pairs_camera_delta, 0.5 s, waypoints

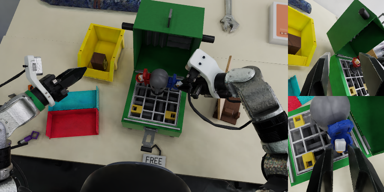R 104 -28 594, -65 -2 76, 52 -75 42, 14. L -163 -66 563, 66 -60 45, 61 7 -79, 36. Camera 683, 0 -40 -92

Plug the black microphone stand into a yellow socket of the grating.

R: position x=+1 y=-1 z=-3 grip=+12 | L: position x=-25 y=+27 z=+19 rotation rx=+12.3 ry=-15.8 rz=+17.8 grip=-11
